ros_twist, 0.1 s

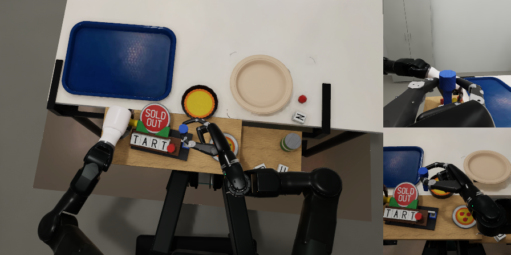R 430 101 280, 11 99 0, 99 -11 1, 24, tips 0 101 182, 1 141 180, -8 100 123, -30 101 120, -51 110 120. L 486 298 58, 20 -27 -94, 96 -11 24, 24, tips 12 108 184, 12 148 184, 14 106 127, 37 110 123, 59 116 121. Camera 226 54 1233, 22 2 -98, 9 -100 0

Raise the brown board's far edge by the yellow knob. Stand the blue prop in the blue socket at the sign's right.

right_twist: {linear: {x: 0.000, y: 0.000, z: 0.000}, angular: {x: 0.00, y: 0.00, z: 0.00}}
right_gripper: {position: 0.010}
right_thumb: {thumb_x: 0.000, thumb_y: 0.000, thumb_z: 0.000}
right_index: {index_x: 0.000, index_y: 0.000, index_z: 0.000}
right_middle: {middle_x: 0.000, middle_y: 0.000, middle_z: 0.000}
right_ring: {ring_x: 0.000, ring_y: 0.000, ring_z: 0.000}
right_little: {little_x: 0.000, little_y: 0.000, little_z: 0.000}
left_twist: {linear: {x: -0.033, y: 0.001, z: 0.035}, angular: {x: -0.03, y: -0.62, z: -0.02}}
left_gripper: {position: 0.007}
left_thumb: {thumb_x: 0.000, thumb_y: 0.000, thumb_z: 0.000}
left_index: {index_x: 0.000, index_y: 0.000, index_z: 0.000}
left_middle: {middle_x: 0.000, middle_y: 0.000, middle_z: 0.000}
left_ring: {ring_x: 0.000, ring_y: 0.000, ring_z: 0.000}
left_little: {little_x: 0.000, little_y: 0.000, little_z: 0.000}
